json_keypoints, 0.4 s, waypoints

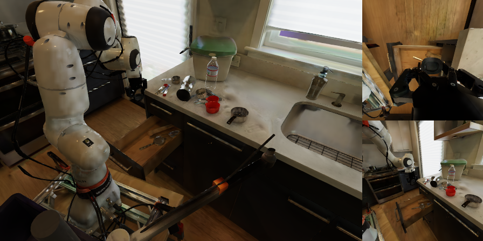R 520 142 2, 0 0 -100, 97 -24 -1, 64. Camera -264 -474 651, 70 31 -65, 41 -91 0
{"arm": {"points": [520.1, 141.5, 122.5, 478.6, 152.0, 2.7, 560.5, 131.8, 2.2]}}

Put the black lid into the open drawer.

{"arm": {"points": [456.8, 135.3, -56.8, 435.0, 140.2, -176.8, 478.5, 129.1, -176.8]}}
